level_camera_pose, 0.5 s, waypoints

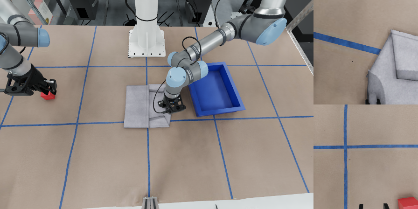R -489 639 344, 0 100 0, -100 0 -4, 34. L 105 784 342, 0 100 0, -96 0 -30, 12. Camera 803, 4 91 41, 100 -5 0
R378660336500600500400500496034 L526696336500600500404500470012

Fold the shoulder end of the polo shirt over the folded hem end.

L517675336514598484403509476000
